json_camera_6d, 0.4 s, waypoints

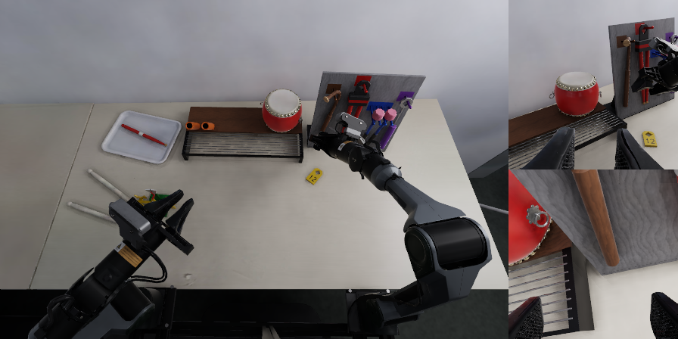R 225 -84 834, -16 -27 95, 93 28 23, 65. L -148 64 559, 59 -67 45, 80 54 -26, 22. Camera 850, -2 -45 -89
{"right": {"position": [0.225, -0.084, 0.834], "rotation": [0.330, -0.921, -0.206, 0.931, 0.281, 0.234], "gripper": 0.065}, "left": {"position": [-0.148, 0.064, 0.559], "rotation": [0.065, -0.513, -0.856, 0.804, 0.535, -0.260], "gripper": 0.022}}

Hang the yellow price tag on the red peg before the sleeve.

{"right": {"position": [0.210, 0.005, 0.851], "rotation": [0.514, -0.828, 0.224, 0.851, 0.526, -0.009], "gripper": 0.064}, "left": {"position": [-0.148, 0.064, 0.558], "rotation": [0.066, -0.512, -0.856, 0.804, 0.536, -0.259], "gripper": 0.022}}
